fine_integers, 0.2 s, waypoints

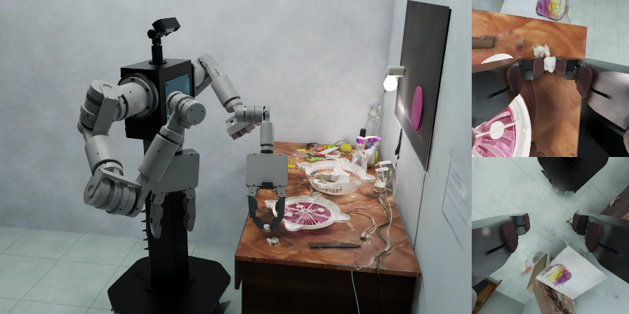R 270 -443 94, -9 3 -100, 68 73 -4, 101. L 532 -218 28, 18 -54 -82, -95 -31 0, 21. Camera 947 -1678 862, -32 88 -34, 94 34 0
27027,-44336,9367,-11237,-28291,134,10100,53184,-21803,2826,21930,-15851,6819,2133

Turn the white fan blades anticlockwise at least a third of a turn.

27035,-44374,9337,-11324,-28257,-40,10100,53190,-21814,2526,21883,-15871,6868,2087
